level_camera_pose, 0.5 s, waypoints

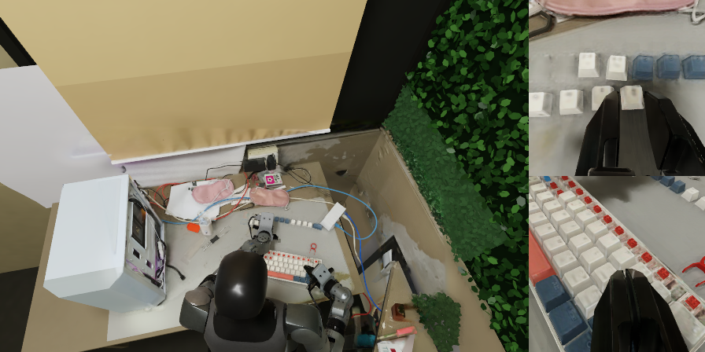R 164 1106 279, -62 42 66, 72 -3 69, 0. L 21 1129 462, 15 66 74, 98 -1 -19, 18. Camera 1145, 0 85 52, 100 -1 0
R541777320438542566572497569000 L505782366515566574598499481018

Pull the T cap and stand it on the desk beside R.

R541778319438544565572499569000 L506781367515562577598500481018
